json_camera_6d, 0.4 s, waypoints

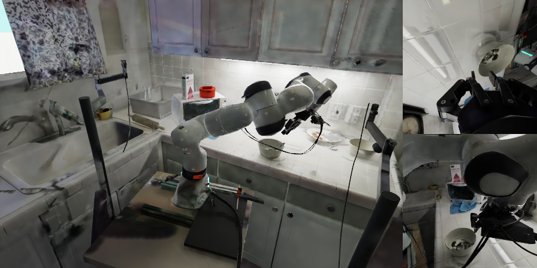R 479 -9 1276, -51 72 46, -66 1 -75, 40. Camera 676, 0 -90 -44
{"arm": {"position": [0.479, -0.009, 1.276], "rotation": [0.546, 0.690, -0.476, -0.662, 0.007, -0.749], "gripper": 0.040}}

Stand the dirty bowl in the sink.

{"arm": {"position": [0.454, 0.001, 1.301], "rotation": [0.695, 0.634, -0.339, -0.487, 0.068, -0.871], "gripper": 0.040}}
